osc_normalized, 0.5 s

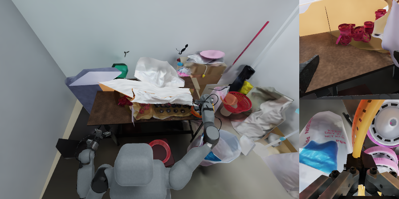R 599 -599 115, 8 -22 -97, 92 -37 16, 3. L 423 341 212, 95 -22 -24, -23 -97 -2, 100. Camera -77 -66 1216, 63 1 -78, 1 -100 -1

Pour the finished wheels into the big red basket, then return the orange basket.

[-0.240, 0.328, 0.195, 0.009, 0.068, 0.081, 1.00, 0.000, 0.000, 0.000, 0.000, 0.000, 0.000, -1.00]
